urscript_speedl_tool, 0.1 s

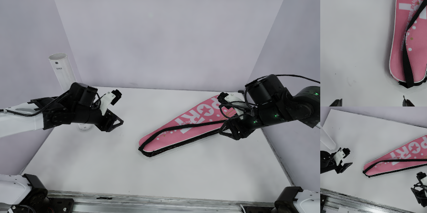R 242 424 380, -36 83 43, -78 -1 -63, 59. L -166 473 460, 50 67 55, 74 0 -67, 59. Camera 670, 2 66 75, 100 -2 0

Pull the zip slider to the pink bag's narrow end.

speedl(in_tool([0.002, -0.002, -0.003, 0.00, 0.00, 0.00]), a=5) # right
rq_move(91) # right
speedl(in_tool([0.000, 0.000, 0.000, 0.00, 0.00, 0.00]), a=5) # left
rq_move(91) # left
